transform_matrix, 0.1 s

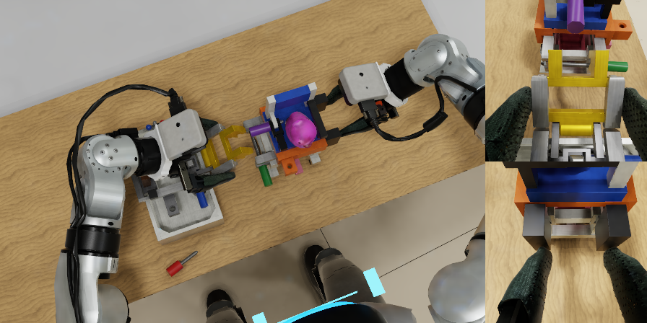R 308 -167 100, 5 72 -69, 100 -8 -1, 43. L 318 20 126, -6 -81 -58, -100 7 0, 68. Camera 85 78 951, 24 -10 -97, -38 -92 0
right matrix: 0.064 0.997 0.053 0.308 0.684 -0.082 0.725 -0.167 0.726 -0.010 -0.687 0.100; gripper: 0.043
left matrix: -0.038 -0.997 -0.062 0.318 -0.576 0.072 -0.815 0.020 0.817 0.005 -0.577 0.126; gripper: 0.068

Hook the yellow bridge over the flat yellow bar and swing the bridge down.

right matrix: 0.052 0.998 0.047 0.308 0.681 -0.070 0.729 -0.161 0.730 -0.006 -0.683 0.101
left matrix: -0.039 -0.997 -0.061 0.318 -0.606 0.072 -0.792 0.020 0.794 0.006 -0.607 0.124; gripper: 0.027
